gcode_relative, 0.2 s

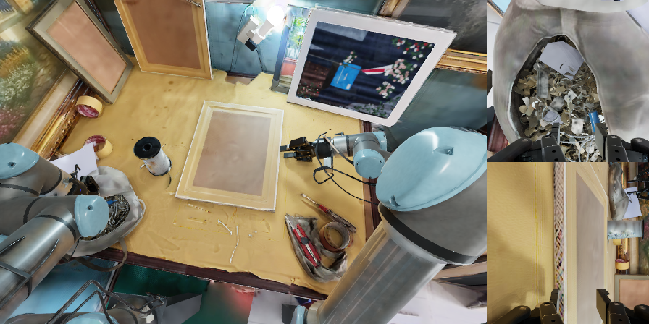R 595 -105 40, 4 91 -42, 2 42 91, 45. L 303 477 88, 0 0 -100, 99 17 0, 44. Camera 153 6 776, 46 5 -89, 11 -99 0

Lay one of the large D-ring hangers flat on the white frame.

T1 G91 G1 X-1.1 Y-15.9 Z16.7 A0.0 B0.0 C0.0 S45.0
T2 G91 G1 X-5.0 Y0.8 Z-3.6 A0.0 B0.0 C-5.0 S32.0
